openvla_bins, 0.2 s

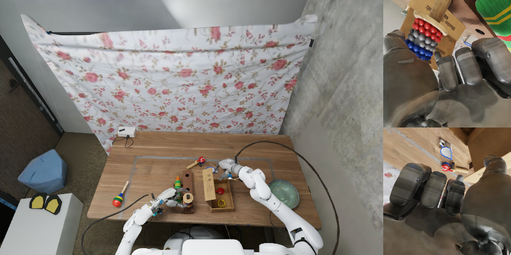R 166 278 1204, -16 67 73, 5 74 -67, 48, tips -63 -134 236, -59 -191 236, -29 -144 135, -8 -146 131, 11 -151 124. L -31 437 1226, 85 45 28, 17 -74 65, 64, tips -75 130 225, -76 205 225, -32 151 125, -12 153 123, 9 160 116. Camera 1332, 0 -67 -75

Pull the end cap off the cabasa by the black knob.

128 128 128 128 128 128 135 128 128 128 128 128 128 128 128 128 128 128 128 128 128 128 130 130 130 128 128 128 181 128 128 128 128 128 128 128 128 128 128 128 128 128 128 128
